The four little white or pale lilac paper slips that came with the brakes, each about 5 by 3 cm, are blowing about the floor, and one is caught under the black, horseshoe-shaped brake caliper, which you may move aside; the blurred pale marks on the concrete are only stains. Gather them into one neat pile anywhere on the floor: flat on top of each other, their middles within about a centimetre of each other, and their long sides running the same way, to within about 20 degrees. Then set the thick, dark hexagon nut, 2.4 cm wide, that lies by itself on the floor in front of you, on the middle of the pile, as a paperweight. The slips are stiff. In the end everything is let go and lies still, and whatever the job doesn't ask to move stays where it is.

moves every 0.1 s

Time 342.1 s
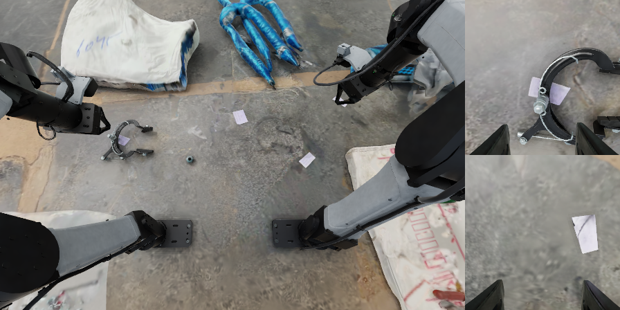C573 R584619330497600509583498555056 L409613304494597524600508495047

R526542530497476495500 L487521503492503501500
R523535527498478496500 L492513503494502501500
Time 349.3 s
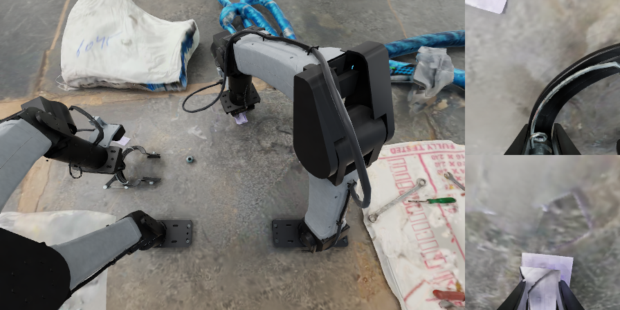C573 R506632324502600500593498535023 L418629280501600503600500492017

R500503499499499500518 L501503499499500499514
R500498499500500501516 L500503499499500499529
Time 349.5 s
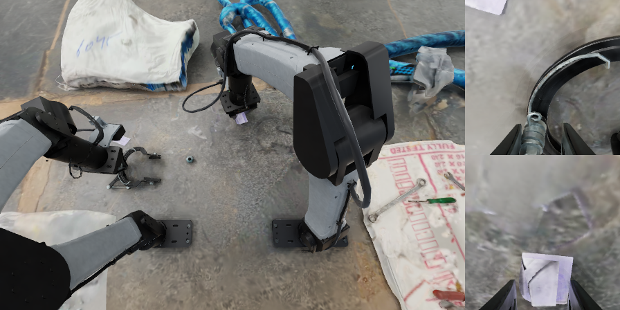C573 R506632324502600500593498535039 L418629280501600503600499492033

R500493499502500501500 L500502499499500500518
R502481498505501503500 L499497499501500502509
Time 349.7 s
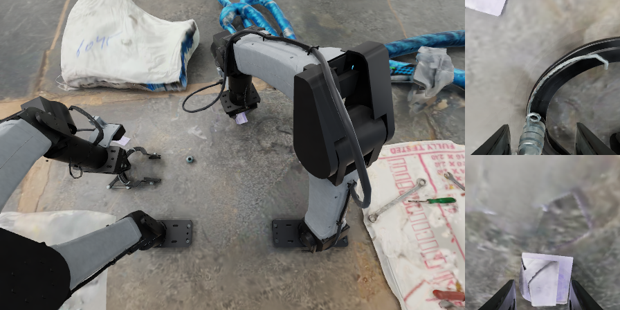C573 R506631324502600500593498535039 L418629280501600504600499492046

R504468497508502505500 L499492499504500503500
R519470486509512506519 L499478499512500508500
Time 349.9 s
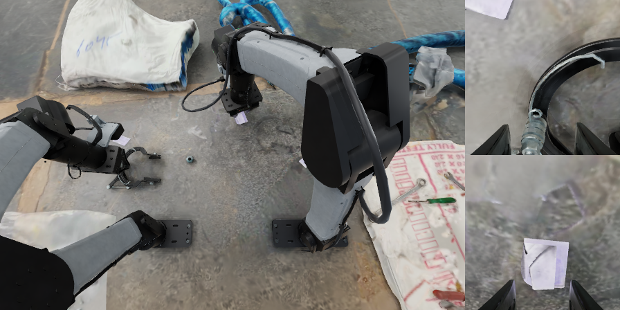C573 R507626323500600505594499534044 L418627281499600508600502492046

R532479478508522506519 L499467499518500513500
R552493467505536506510 L497469503515494510500
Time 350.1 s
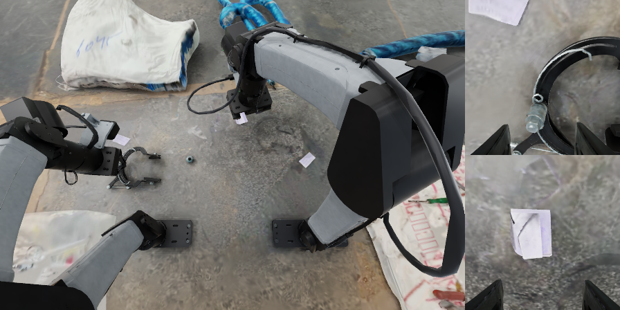C573 R514622317498600508597500523057 L418621280492598519599510493046

R561500466505544507500 L496478507510489504500
R564502467507549509500 L492494517503474494522
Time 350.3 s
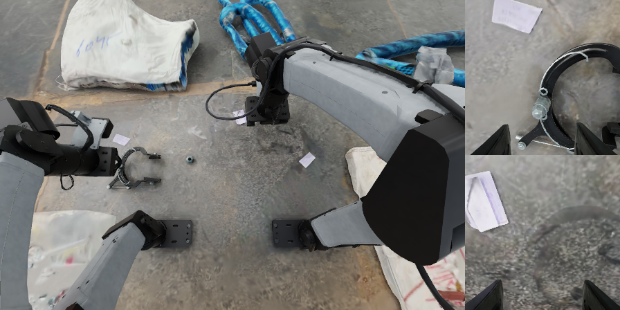C573 R525622309498600509600502500058 L418618281489597524599511499051

R563500469511551511500 L489498528503461490522
R562507469511551510500 L485500538505450488512
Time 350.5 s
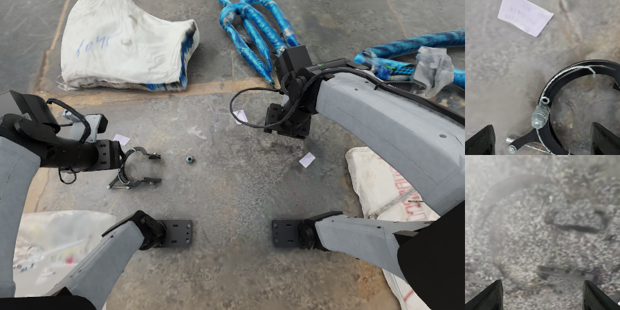C573 R538622302498599514596505473058 L417618284492598521599505516067

R561515467509551510500 L483501542507444488500
R553525467502545508500 L481513544503439488500
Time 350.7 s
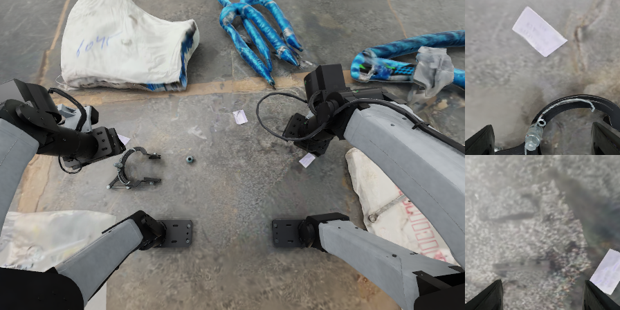C573 R549624294500598518585509448058 L416619289493598520591498541068

R545532467496539507500 L481525544498437486500
R526530478492525505500 L483533541494441488500
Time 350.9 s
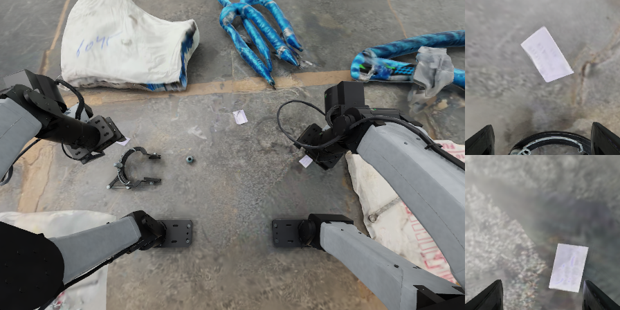C573 R556628289501599515575509434058 L414622294495599516580494560068

R512527486491515504500 L484535535492446490500
R501521495493506503500 L488528524493461495500
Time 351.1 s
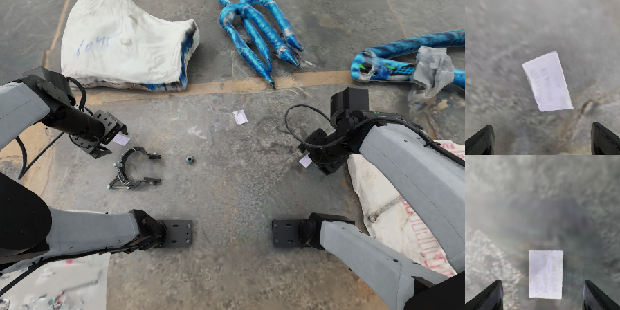C573 R559632286501600509566507425058 L412630300500600509556493582068

R498518496494502503500 L490523516493474498500
R497514496495501503500 L493517508495485500500
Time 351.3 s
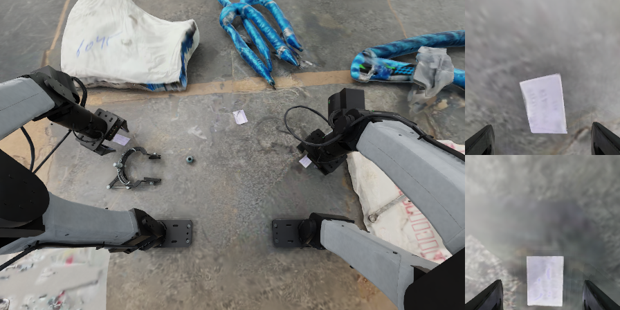C573 R559633286500600507566505425058 L412632302501600507547494588068

R497512496496501503500 L495514505495492501500
R497511497497501502500 L496511503496496501500
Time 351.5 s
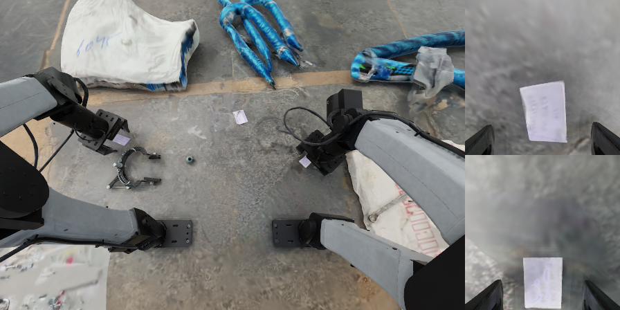C573 R559635286500600505566504425058 L412634302502600504542495591068

R497510497497500502500 L496510504496498501500
R498509498 L495509504497499502500
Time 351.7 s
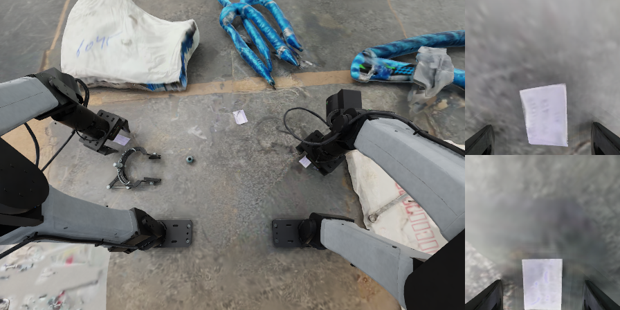C573 R559635286500600504565503424058 L412635302502600504542496591068

R498508498 L495509504497499502500
R498506499 L496507503497499502500
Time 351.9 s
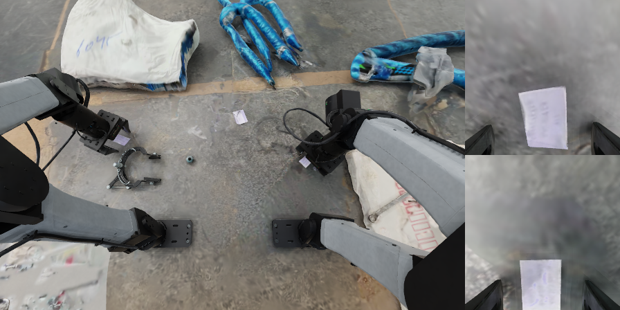C573 R559636285500600503565503424058 L412636302503600503542496591068

R498506499 L496507503497499502500
R498506499 L496506503497499502500
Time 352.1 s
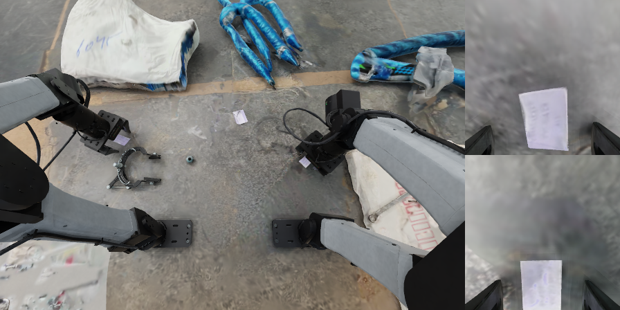C573 R559636285499600503565503424058 L412636302503600503541496591068

R498505499 L496505503498499502500
R498505499 L496505503498499502500
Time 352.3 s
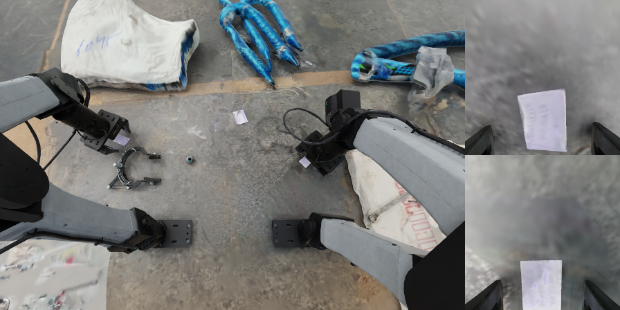C573 R559636285499600503565503424058 L411636303503600503541497591068

R498505499 L496505502498500502500
R499505499 L497505502
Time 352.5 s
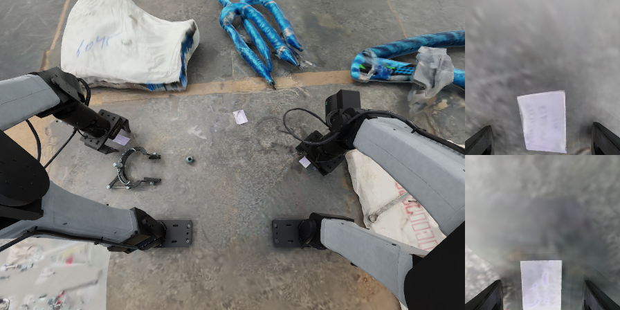C573 R559636285499600503565503424058 L411636303502600501541498591068

R499505498 L497505501
R499505498 L497504500
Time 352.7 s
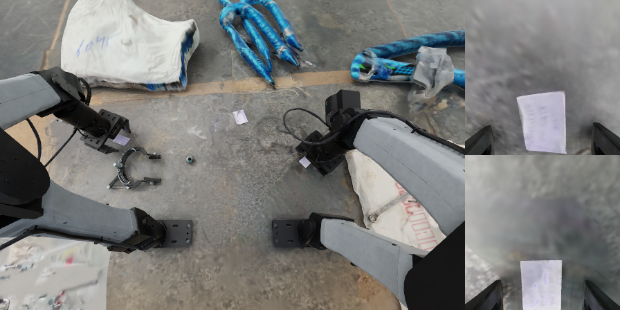C573 R559636285499600503565503424058 L411636303502600501541498591068

R499505498 L498504500
R499505498 L498504500
R499505498 L498504500
R499505498 L498504500
R499505498 L498504500
R499505498 L498504500
R499505498 L498504500
R499505498 L498504500
R499505498 L498504500500500501487
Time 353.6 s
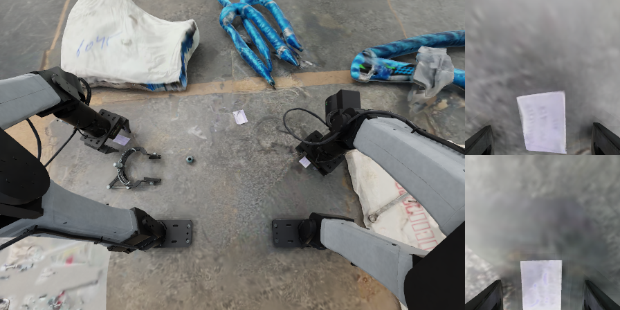C573 R559636285499600503565503424058 L411636303502600501541498591065

R499505498 L498505500500500501487
R499505498 L499505499499500501480
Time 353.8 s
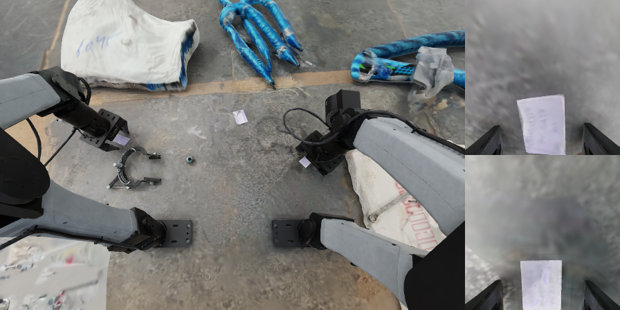C573 R559636285499600503565503424058 L411636303501600501541499591056

R499505498 L500505499499500500486
R499505498 L501505498499500500480
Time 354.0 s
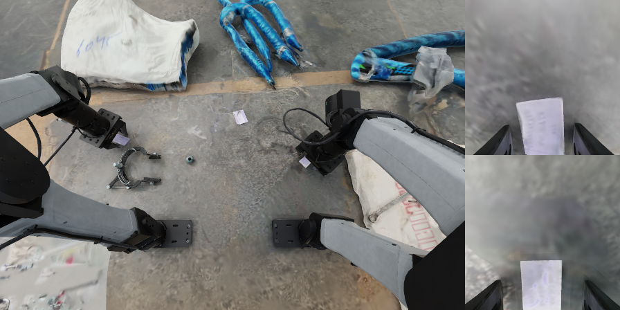C573 R559636285499600503565503424058 L410636304500600501541499591040

R499505498 L501505497499500499486
R499505498 L502505497499500499484
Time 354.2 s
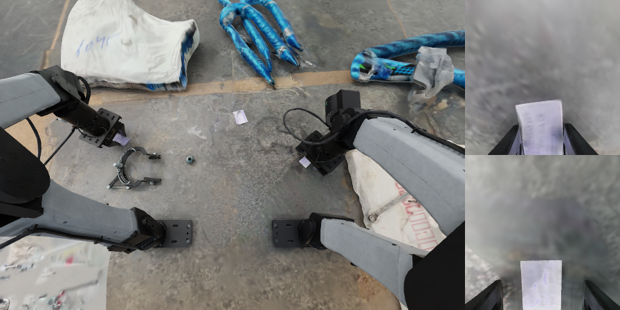C573 R559636285499600503565503424058 L410636304500600502541499591029

R499505498 L503505496499500499490
R499505498 L503505496499500498493
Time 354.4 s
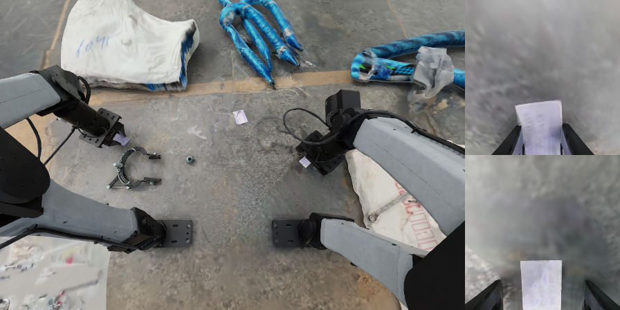C573 R559636285499600503565503424058 L410636304500600502541499591027

R499505498 L503505496499500498494
R499505498 L503505496499500498494
R499505498 L503500496500500499474
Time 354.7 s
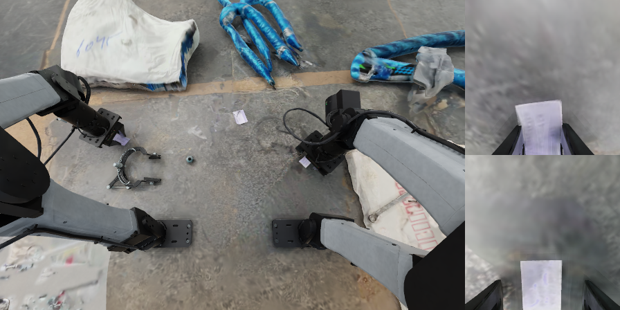C573 R559636285499600503565503424058 L410636304500600502541499591027

R499505498 L503495496502500500490
R499505498 L505479497507501503490
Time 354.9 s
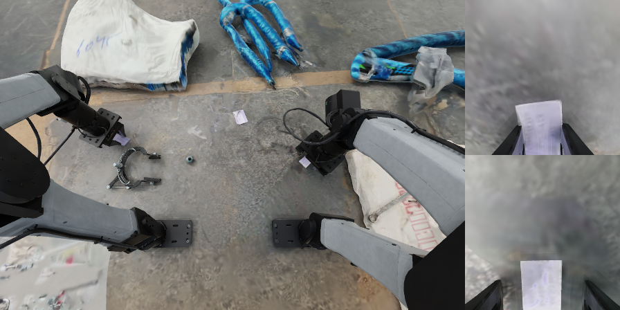C573 R559636285499600503565503424058 L410636304499600502541498591027

R499505498 L507463498512501505490
R499505498 L524454504513506505490
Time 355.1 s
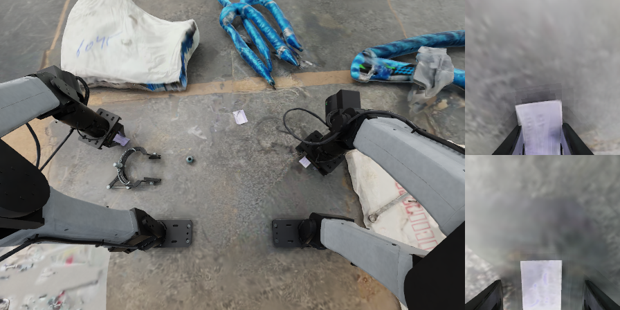C573 R559636285499600503565503424058 L411634303498600505541496591027

R499505498 L540450510512510504490
R499505498 L564466512505515500490
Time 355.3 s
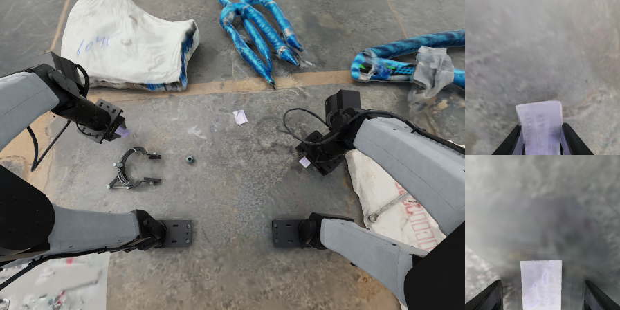C573 R559636285499600503565503424058 L418625308495599515549489587027

R499505498 L576482507497517497490
R499505498 L581490506493517496490
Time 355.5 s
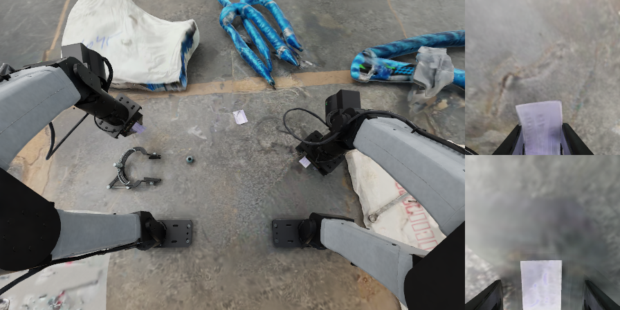C573 R559636285499600503565503424058 L432624310498599514559490580027

R499505498 L580490507493516497490
R499505498 L577490511493516498490
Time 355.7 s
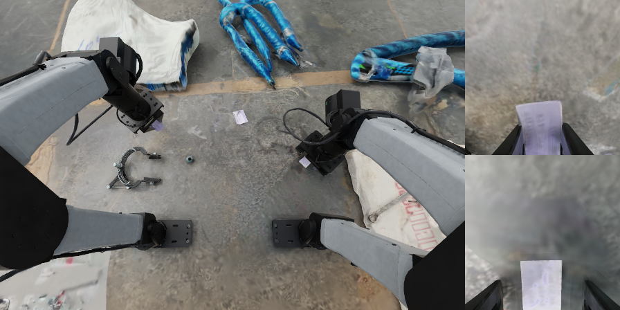C573 R559636285499600503565503424058 L442624311500599511566491574027

R499505498 L577490510493515499490
R499505498 L576490510494515500490
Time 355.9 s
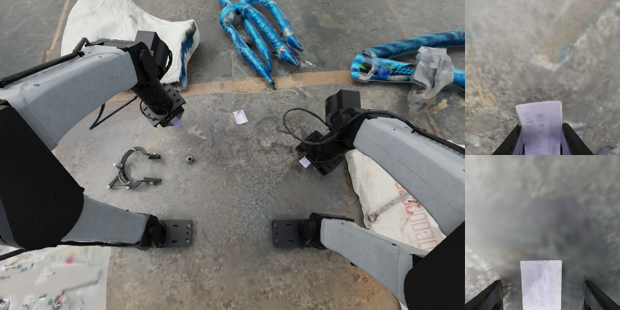C573 R559636285499600503565503424058 L460624315502600508576494564027

R499505498 L576490509495515500490
R499505498 L575490508496516500490
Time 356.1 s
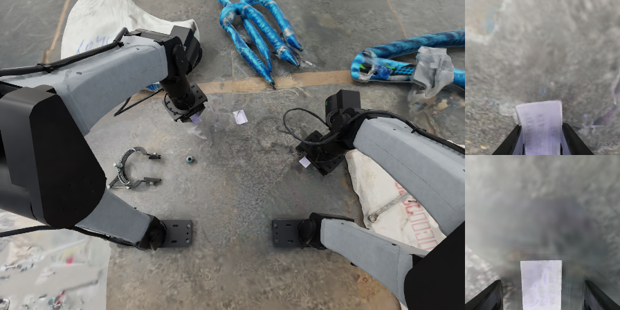C573 R559636285499600503565503424058 L474624318502600506583495556027

R499505498 L574490509498516500490
R499505498 L572491508500516500490
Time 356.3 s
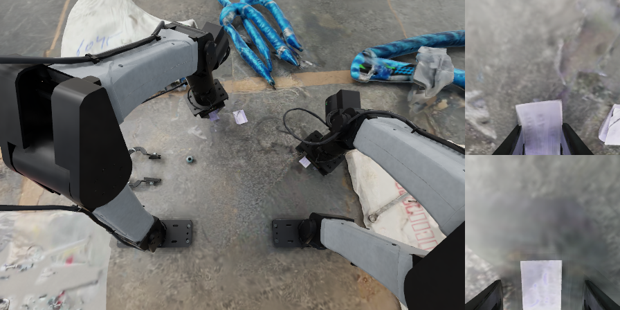C573 R559636285499600503565503424058 L487625321503600506588495546027

R499505498 L570492508501516499490
R499505498 L551501504499512500490
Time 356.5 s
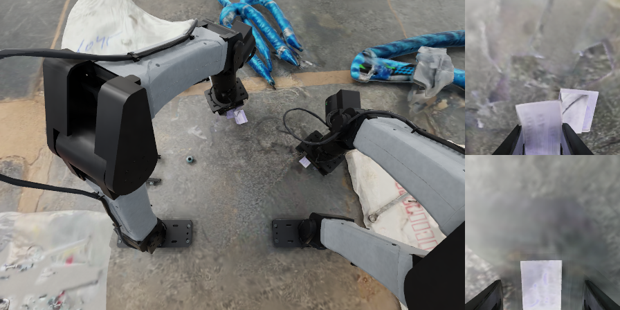C573 R559636285499600503565503424058 L500625323505600507593493537027

R499505498 L534508502497509502490
R499505498 L513511497495504503490
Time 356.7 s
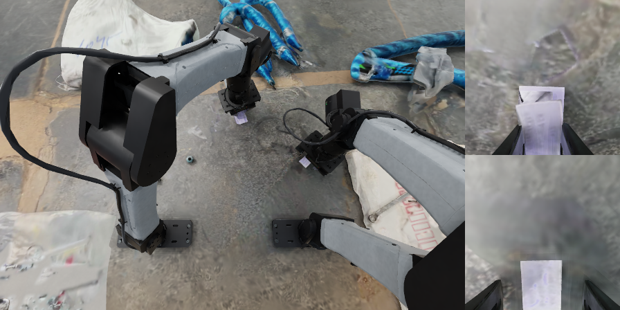C573 R559636285499600503565503424058 L507629323504600505594494533027

R499505498 L501509497495502503490
R499505498 L496502496496501502504
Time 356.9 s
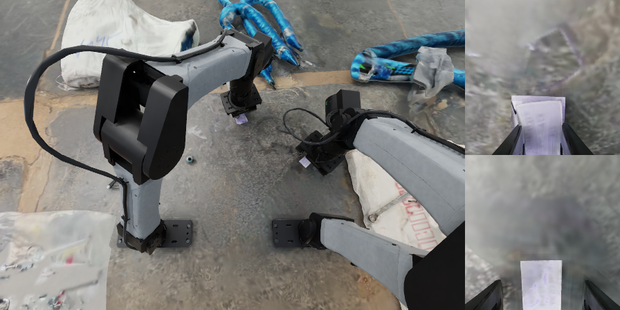C573 R559636285499600503565503424058 L507632323503600503594497533027

R499505498 L497497497497501502500
R499505498 L497494498
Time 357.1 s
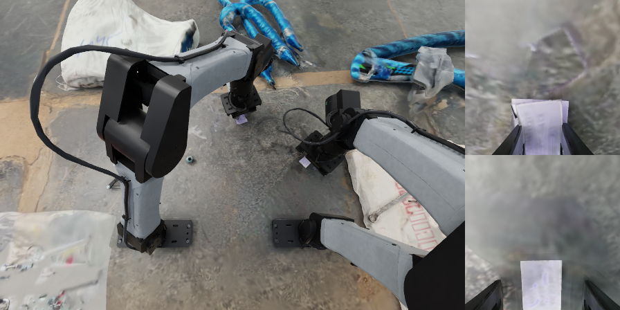C573 R559636285499600503565503424058 L507633323502600502594498533027

R499505498 L497493498
R499505498 L497493498
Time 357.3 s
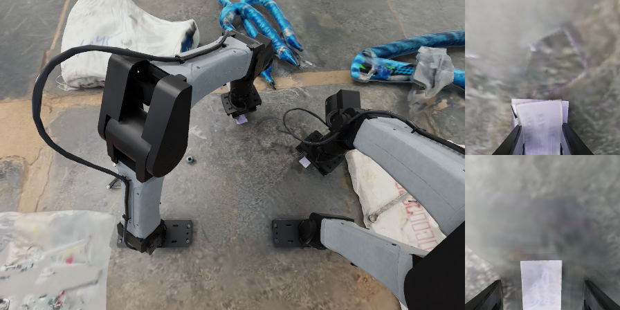C573 R559636285499600503565503424058 L507633323502600502594498533027

R499505498 L497493498
R499505498 L497493498
R499505498 L497493498
R499505498 L498494498
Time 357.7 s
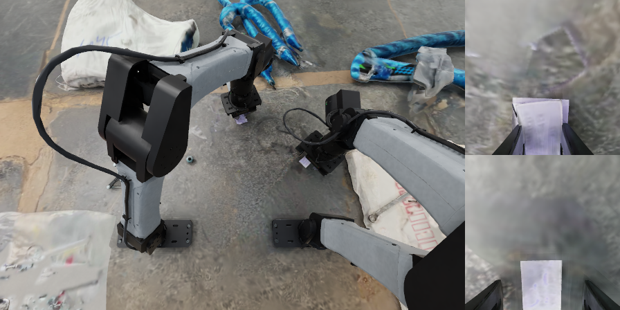C573 R559636285499600503565503424058 L507633323501600501595498532027

R499505498 L498495499
R499505498 L498496499
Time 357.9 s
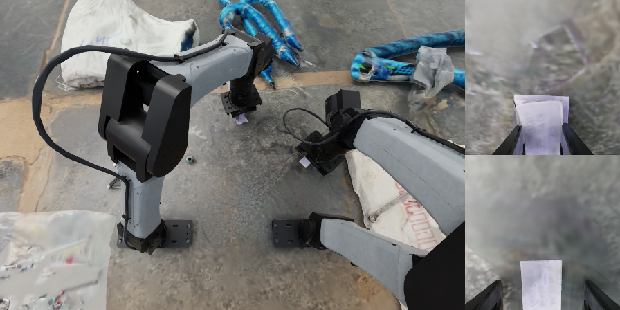C573 R559636285499600503565503424058 L506632322501600501595499532027

R499505498 L498497499
R499505498 L499498500
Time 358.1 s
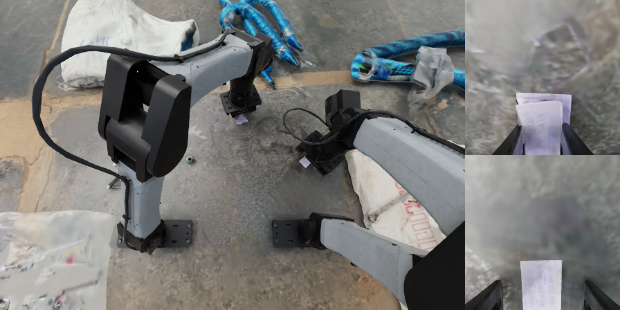C573 R559636285499600503565503424058 L506632322501600500595499532027

R499505498 L499498501
R499505498 L500498501
R499505498 L500498501
R499505498 L500498501
R499505498 L501498501
R499505498 L501498501
R499505498 L501498501
R499505498 L501498501
R499505498 L501498501
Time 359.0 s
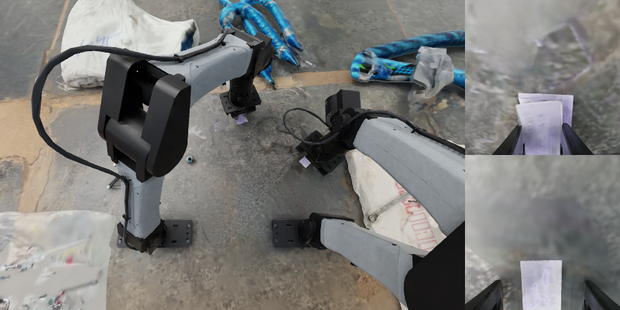C573 R559636285499600503565503424058 L506632322501600500595500532027

R499505498499500501485 L501498501501499499518
R499505498499500501485 L500499501501499499518
